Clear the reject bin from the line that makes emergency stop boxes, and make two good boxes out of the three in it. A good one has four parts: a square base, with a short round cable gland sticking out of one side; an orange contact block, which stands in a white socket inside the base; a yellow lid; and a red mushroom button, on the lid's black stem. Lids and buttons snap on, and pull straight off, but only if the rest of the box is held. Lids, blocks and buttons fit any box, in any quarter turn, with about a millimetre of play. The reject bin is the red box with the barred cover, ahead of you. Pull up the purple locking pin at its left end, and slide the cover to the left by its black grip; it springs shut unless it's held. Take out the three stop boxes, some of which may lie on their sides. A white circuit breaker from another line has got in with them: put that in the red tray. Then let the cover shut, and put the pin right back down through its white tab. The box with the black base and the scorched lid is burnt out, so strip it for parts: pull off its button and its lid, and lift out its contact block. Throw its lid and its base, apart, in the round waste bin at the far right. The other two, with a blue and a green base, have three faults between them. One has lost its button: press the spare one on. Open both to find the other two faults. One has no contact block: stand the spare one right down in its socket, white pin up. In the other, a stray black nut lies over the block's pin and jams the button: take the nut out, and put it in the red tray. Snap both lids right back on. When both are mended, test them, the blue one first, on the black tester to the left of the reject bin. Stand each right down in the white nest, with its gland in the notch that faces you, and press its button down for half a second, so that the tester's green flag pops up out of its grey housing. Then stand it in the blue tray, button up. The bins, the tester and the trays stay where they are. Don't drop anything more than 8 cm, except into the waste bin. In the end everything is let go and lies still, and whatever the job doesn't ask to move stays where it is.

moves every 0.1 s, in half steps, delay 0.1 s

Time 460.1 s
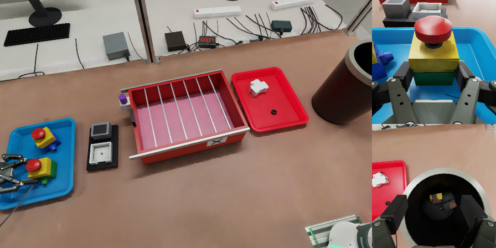C560 R665612394494586550599501511082e710579250 L360692306588543521523500403063e325563228

L503508503
L503508503
L503508503
L504508501
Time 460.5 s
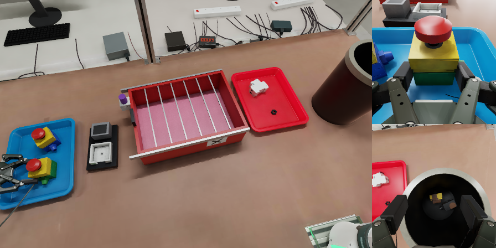C560 R665612394494586550599501511082e710579250 L360692306588543521523500403063e325563227

L504508501500500498520
L504508501500500498520
L504508501500500498520
L504504501500500498514
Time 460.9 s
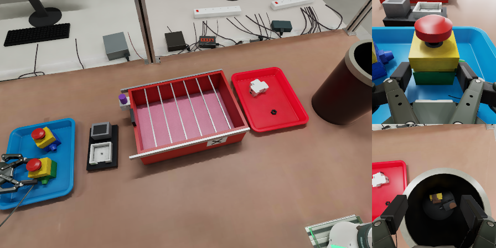C560 R665612394494586550599501511082e710579250 L360693306588543521524500403075e325563228

hold
L500494500
L498490500
L499490498
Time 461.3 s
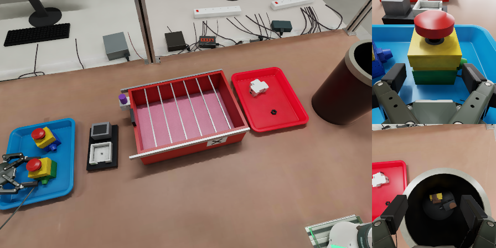C560 R665612394494586550599501511082e710579250 L361694307588543521524500403083e324565228

L499492498
L501492496
L501494496
L503494497
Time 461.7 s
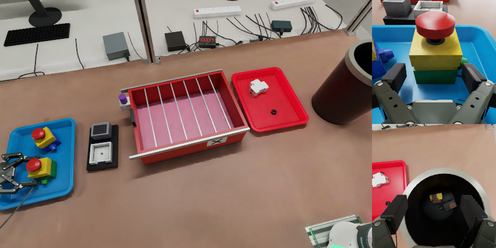C560 R665612394494586550599501511082e710579250 L360694307588542522524500403083e324565228

L501478496
L500462498
L499440498
L499422496
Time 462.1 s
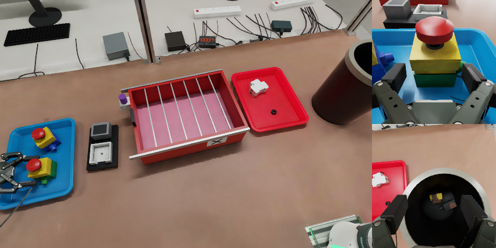C560 R665612394494586550599501511082e710579250 L361691307589541521523501403083e324563227

L499412494
L504410491493498502500e541434461
L507410487493496502500e545434458
L510412484493496502500
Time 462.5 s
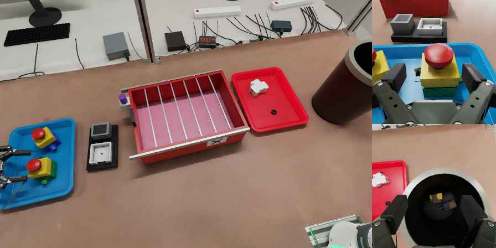C560 R665612394494586550599501511082e710579250 L359679308589541521522502402083e328557224

L509424482493496502500
L508434483493496502500
L509458488495496503500
L510478492496496501500
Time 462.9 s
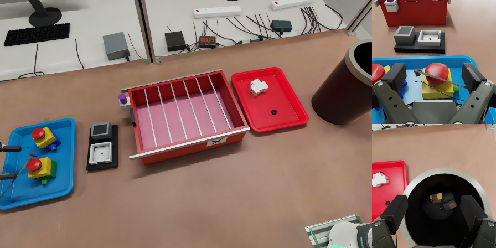C560 R665612394494586550599501511082e710579250 L359668307589542520521501402083e333550219

L510492494496494499500
L509496496496494499500
L509498498496494499500
L508496500496494499500
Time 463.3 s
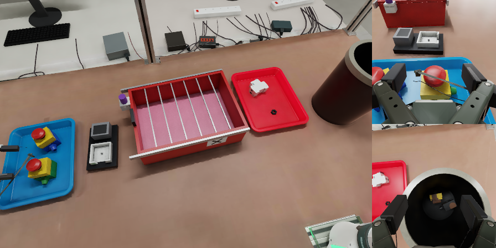C560 R665612394494586550599501511082e710579250 L360666306589542519521501402083e334549218

L506496501498494500500
L503494503
L501496502
hold
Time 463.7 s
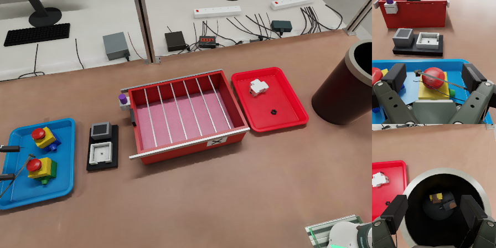C560 R665612394494586550599501511082e710579250 L361666306589541520522500403083e335548218

hold
L500502502
L500504502
L500502502
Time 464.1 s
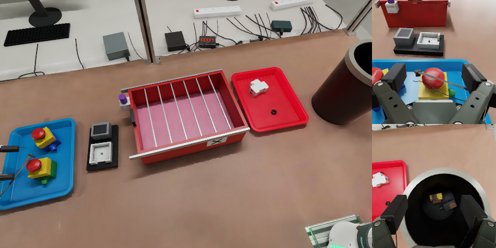C560 R665612394494586550599501511082e710579250 L361665306588542521523500403083e336547218

hold
hold
hold
hold
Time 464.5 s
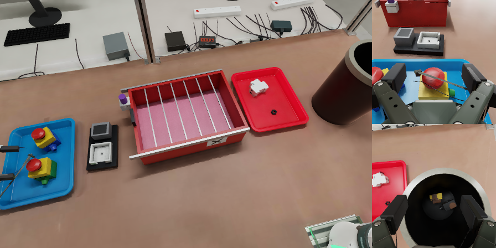C560 R665612394494586550599501511082e710579250 L361665306588543521523500403083e336547218

hold
hold
hold
hold
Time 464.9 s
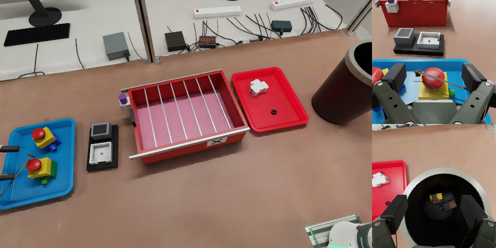C560 R665612394494586550599501511082e710579250 L361665306588543521523500403083e336547218

hold
hold
hold
hold
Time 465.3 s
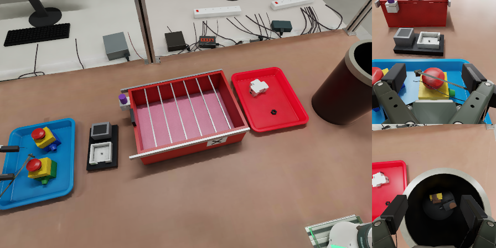C560 R665612394494586550599501511082e710579250 L361665306588543521523500403083e336547218

done
